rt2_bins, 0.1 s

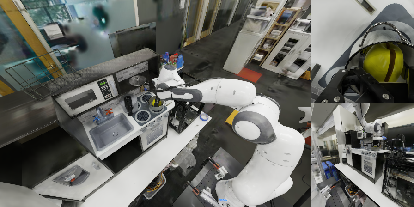R 708 9 289, 20 15 -97, -62 78 -1, 64. Camera 222 411 987, 52 -43 -74, -64 -77 -1

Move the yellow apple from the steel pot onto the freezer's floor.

0 128 128 128 128 128 128 69
